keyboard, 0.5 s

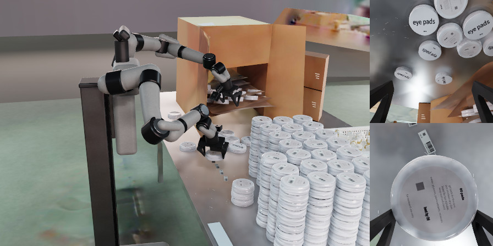R 132 764 1664, 13 93 35, 95 -1 -32, 86. L 230 601 1949, 26 94 22, -69 1 73, 89. Camera 876, 0 34 94, 100 0 0

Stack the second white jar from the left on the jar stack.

R> d54 r24 s124 e12 x41
